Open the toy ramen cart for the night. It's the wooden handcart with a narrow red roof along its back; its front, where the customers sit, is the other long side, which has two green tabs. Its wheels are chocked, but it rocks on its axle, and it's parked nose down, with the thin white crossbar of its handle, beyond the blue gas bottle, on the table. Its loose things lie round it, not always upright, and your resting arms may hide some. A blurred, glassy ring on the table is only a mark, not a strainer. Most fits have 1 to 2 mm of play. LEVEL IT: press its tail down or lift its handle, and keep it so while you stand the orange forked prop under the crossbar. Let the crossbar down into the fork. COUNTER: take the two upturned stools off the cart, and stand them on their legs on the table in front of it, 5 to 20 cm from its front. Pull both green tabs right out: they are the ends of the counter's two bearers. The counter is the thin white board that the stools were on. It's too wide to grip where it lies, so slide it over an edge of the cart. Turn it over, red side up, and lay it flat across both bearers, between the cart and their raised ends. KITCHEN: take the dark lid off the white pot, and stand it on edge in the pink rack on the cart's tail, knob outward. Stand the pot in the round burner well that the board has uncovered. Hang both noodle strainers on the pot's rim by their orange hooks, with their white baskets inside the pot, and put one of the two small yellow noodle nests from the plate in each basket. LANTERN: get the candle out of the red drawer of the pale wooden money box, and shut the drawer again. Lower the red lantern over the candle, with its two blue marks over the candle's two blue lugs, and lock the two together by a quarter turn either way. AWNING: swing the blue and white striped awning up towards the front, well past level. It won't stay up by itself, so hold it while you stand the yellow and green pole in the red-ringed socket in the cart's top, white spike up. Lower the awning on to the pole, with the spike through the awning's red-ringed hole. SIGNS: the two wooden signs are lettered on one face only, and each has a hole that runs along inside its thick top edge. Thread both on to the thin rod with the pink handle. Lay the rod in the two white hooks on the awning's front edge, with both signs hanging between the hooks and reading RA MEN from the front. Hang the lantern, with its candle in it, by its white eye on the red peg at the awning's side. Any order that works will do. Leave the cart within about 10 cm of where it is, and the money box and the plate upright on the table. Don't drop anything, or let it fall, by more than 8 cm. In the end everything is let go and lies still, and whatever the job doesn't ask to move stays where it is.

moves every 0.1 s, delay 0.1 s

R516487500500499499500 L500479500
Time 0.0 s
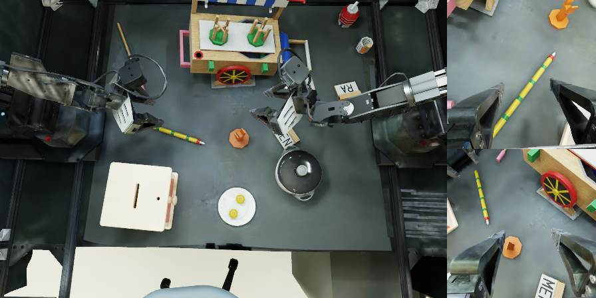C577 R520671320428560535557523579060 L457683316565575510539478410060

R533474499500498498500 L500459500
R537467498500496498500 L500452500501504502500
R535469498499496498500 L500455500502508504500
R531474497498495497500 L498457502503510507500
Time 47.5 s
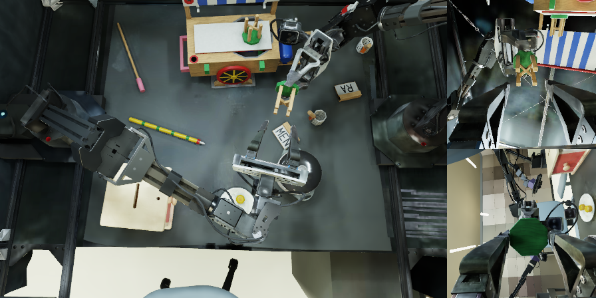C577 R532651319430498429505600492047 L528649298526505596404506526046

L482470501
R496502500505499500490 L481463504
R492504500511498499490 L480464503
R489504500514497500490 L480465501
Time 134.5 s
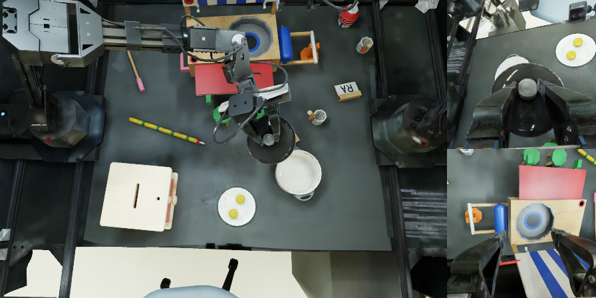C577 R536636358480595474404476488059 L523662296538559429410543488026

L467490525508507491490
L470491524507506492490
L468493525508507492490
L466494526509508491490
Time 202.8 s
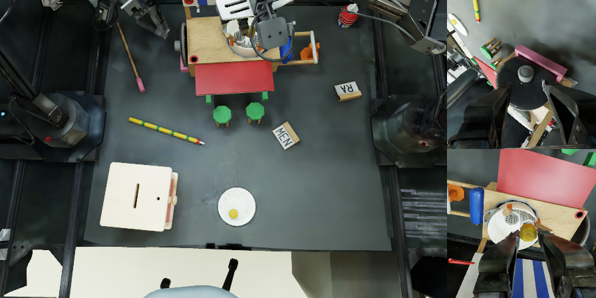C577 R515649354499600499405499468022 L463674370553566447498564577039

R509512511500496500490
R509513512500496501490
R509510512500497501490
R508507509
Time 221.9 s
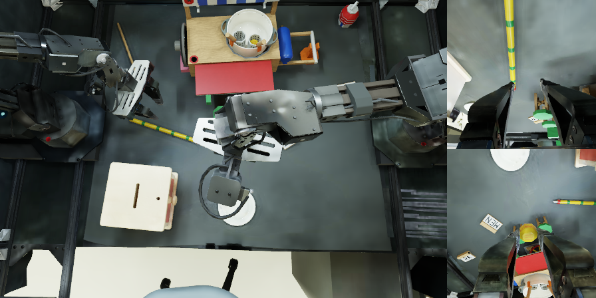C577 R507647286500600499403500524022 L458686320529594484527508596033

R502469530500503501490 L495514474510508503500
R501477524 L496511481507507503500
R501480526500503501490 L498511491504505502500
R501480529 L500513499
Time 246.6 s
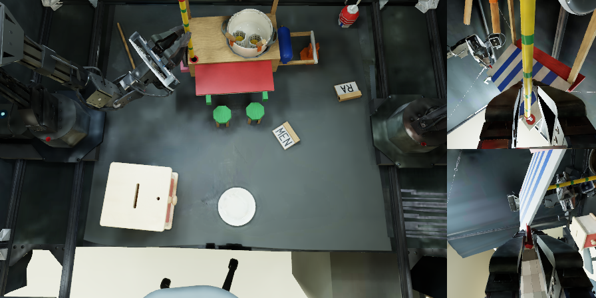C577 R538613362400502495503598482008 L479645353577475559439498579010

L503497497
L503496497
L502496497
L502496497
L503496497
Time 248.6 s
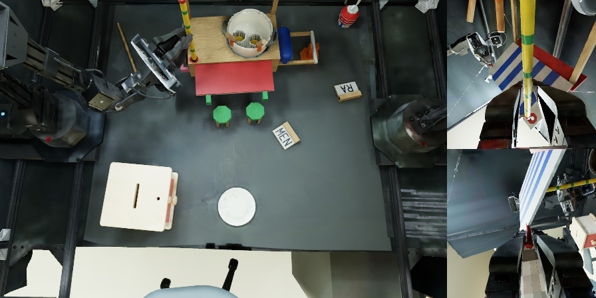C577 R538613362400502495503598482008 L480645352577474559439500579010

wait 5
L499501501
L499501501
L500503500
L499505501
L499506501
L499507501
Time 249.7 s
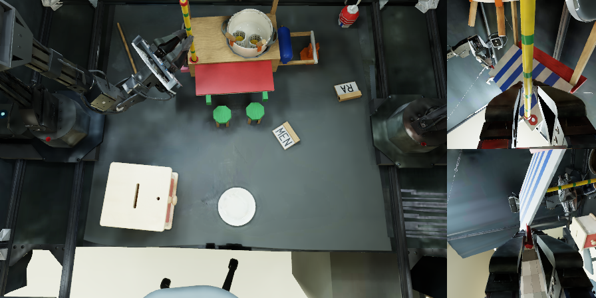C577 R538613362400502495503598482008 L480646352577474559439499579010

L499508500
L500510500
L500508501
L500503500
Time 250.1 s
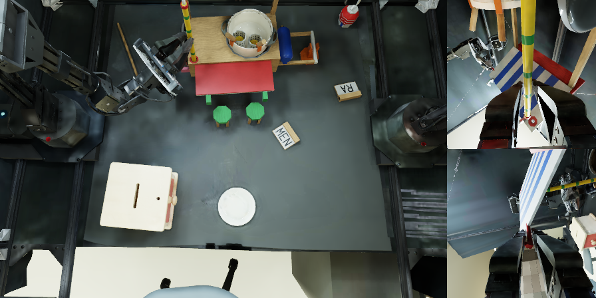C577 R538613362400502495503598482008 L480649352577474559439498579010

hold
hold
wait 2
R500501498501499500518 L499500500500501499490
R501504497503500500518 L498499500500501498490
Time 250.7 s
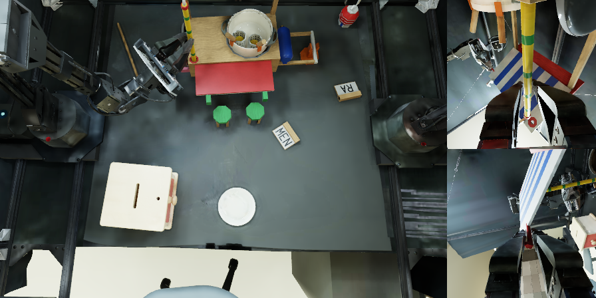C577 R538613362400502495503598482011 L480649352577474559439499579010

R501510495507500500513
R501516494511500500500
R499516495510500500500
R499514494509500500500
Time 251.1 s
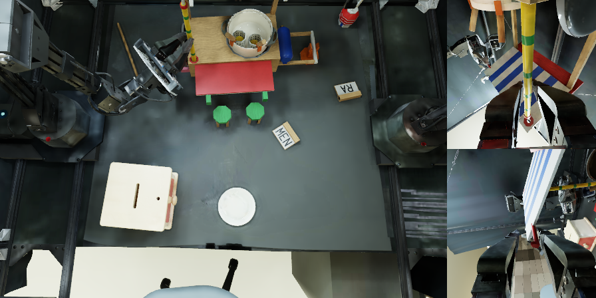C577 R539616360400501496502600493024 L480649353576473559439500579010

R499513496507500500500
R498512496506500500500
R498511497505500500500
R498511497505499499500
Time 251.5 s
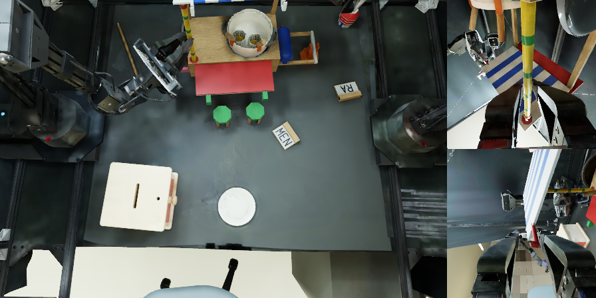C577 R539619359400501496500600502024 L480649352576473558439500579010

R498512497505499499500
R498513498505499499500
R497514499503499499500
R497515499
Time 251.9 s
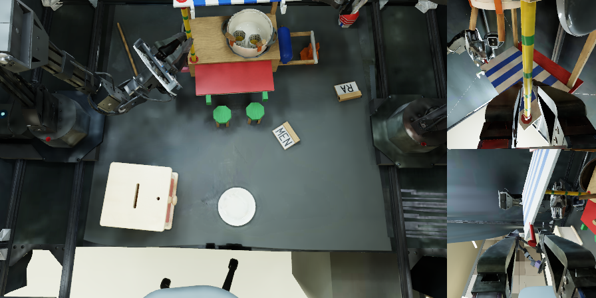C577 R539621359400500496500600508024 L480649352577473558439500580010

R498513499
R498510499
R498508499
R498507500
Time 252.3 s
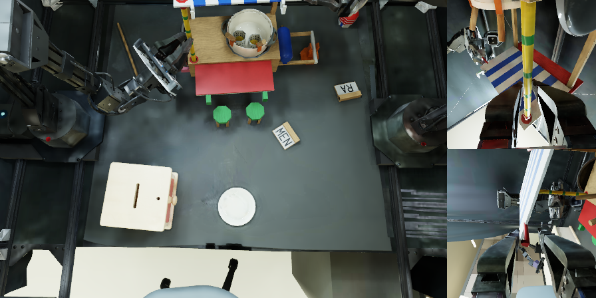C577 R539623358400500496500600509024 L480649352577473558439500580010

R498507500
R498507500
R498505499
R499503498
R499502499
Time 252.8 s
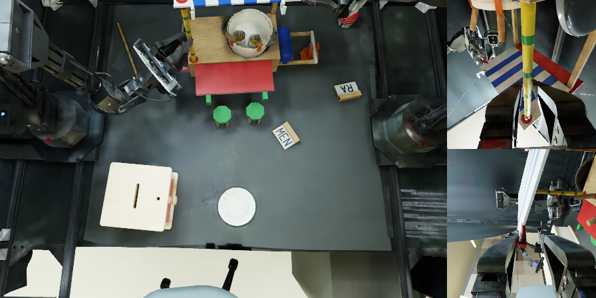C577 R539624358400501495501600509024 L480649352577473558439500580010

R499502499
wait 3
L500500501500499500514
L500500500500500500514
L501499500500500500511
hold
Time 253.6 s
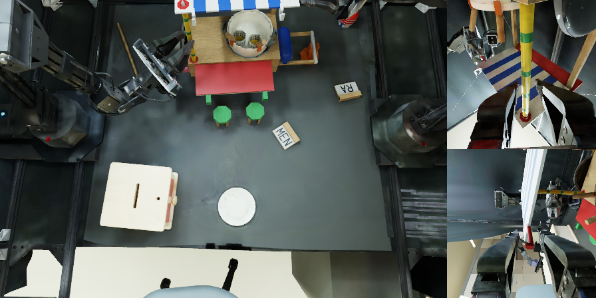C577 R539625358400502495501600508024 L480649353576473559439500579022

hold
hold
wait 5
R516499502 L492503493500500500513
R530499502 L483506487500500500513
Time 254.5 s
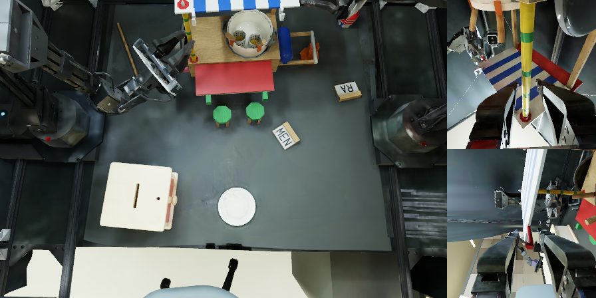C577 R539625358400502494501600509024 L479649352576473559439500579028

R527499503 L486505488500500500507
R529499503 L484508488
R533500501 L479511486
R526499502 L484509488
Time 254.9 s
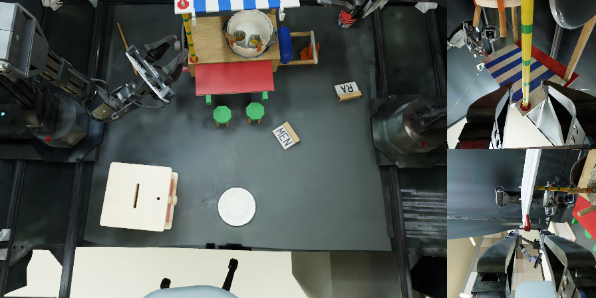C577 R550625359400501494501600509024 L474651347576473559439500579035

R514500502 L487513493495495502500
R503500498 L485518499489488504500
L484522497486486505500
L485520497485485504500
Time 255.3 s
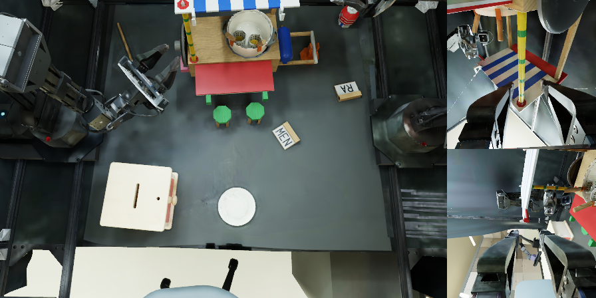C577 R553625359400501495501600509024 L470654345572479566433504574035

L484520499484484503500
L485520498484483503500
L485521498485483504500
L485521497485484504500
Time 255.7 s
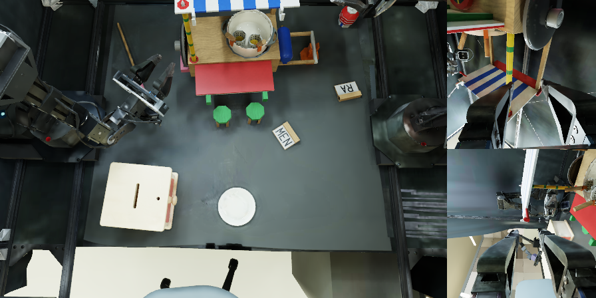C577 R553624359400501495501600509024 L465661344558496581420513558035

L485520497485484504500
L485520496484484504500
L486520496484484503500
L486520496484484503500
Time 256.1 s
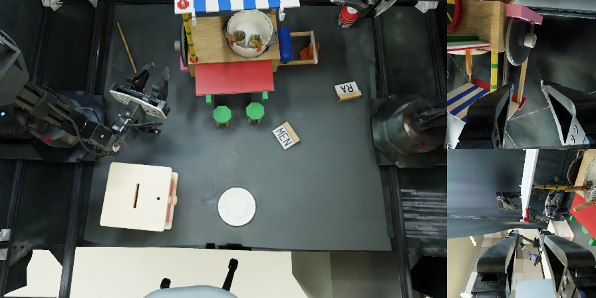C577 R553624359400501495501600508024 L459669343539517591408518536035

L486520495485484503500
L486520495485484503500
L487520495485484503500
L487520495484484503500
